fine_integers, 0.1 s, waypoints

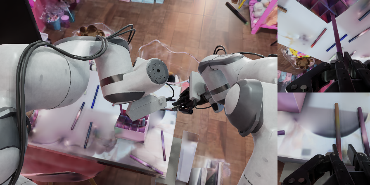R 589 -70 30, -8 70 -70, 99 12 0, 24. L 461 141 206, 32 44 -84, -69 71 11, 9. Camera -89 -66 969, 60 15 -79, 24 -97 0
58917,-6964,3004,-16401,-18417,-6810,2382,46129,14115,20638,-9555,24532,4162,932

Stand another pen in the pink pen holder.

58923,-6963,2622,-16444,-18409,-6794,2349,46612,13253,15419,-9673,24611,3831,36
